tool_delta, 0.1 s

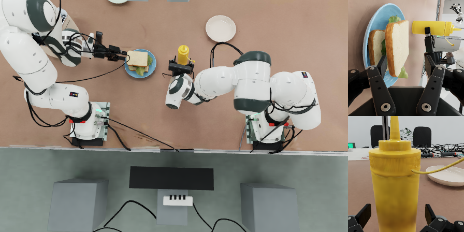R 60 1099 601, 19 25 95, 98 0 -20, 88. L -289 1080 600, 94 35 -1, 35 -94 -1, 63. Camera 1172, 0 98 21, 100 0 0

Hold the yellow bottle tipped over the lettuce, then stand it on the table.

R503501465499501500501 L497498467499498500501
